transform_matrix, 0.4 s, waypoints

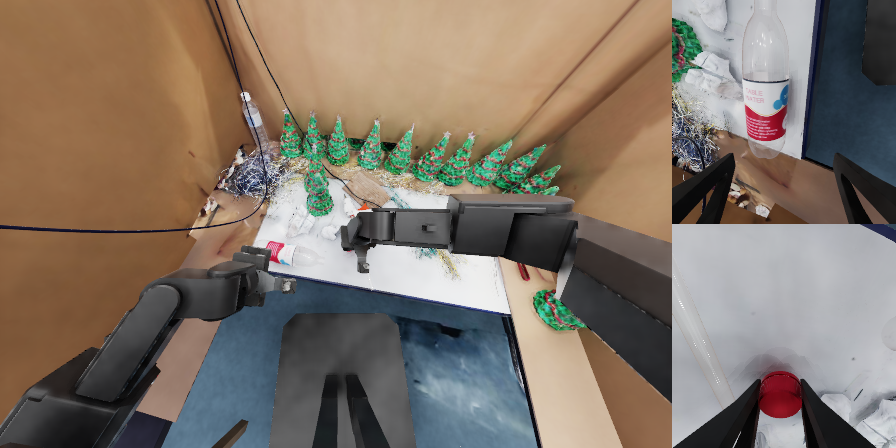R 459 -17 22, 6 24 -97, -10 97 23, 32. L 351 205 126, 46 -5 -88, -87 13 -47, 79. Base. Camera 217 27 592, 50 0 -87, 0 -100 0
right matrix: -0.993 -0.105 0.063 0.459 -0.087 0.967 0.239 -0.017 -0.086 0.232 -0.969 0.022; gripper: 0.032
left matrix: -0.140 -0.875 0.464 0.351 -0.990 0.130 -0.053 0.205 -0.014 -0.467 -0.884 0.126; gripper: 0.079
base: 0.000 0.000 0.000

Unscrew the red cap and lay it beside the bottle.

right matrix: -0.993 -0.103 0.053 0.459 -0.087 0.966 0.242 -0.017 -0.076 0.235 -0.969 0.022; gripper: 0.026
left matrix: -0.138 -0.872 0.470 0.352 -0.990 0.133 -0.045 0.209 -0.024 -0.471 -0.882 0.128; gripper: 0.080
base: 0.000 0.000 -0.001
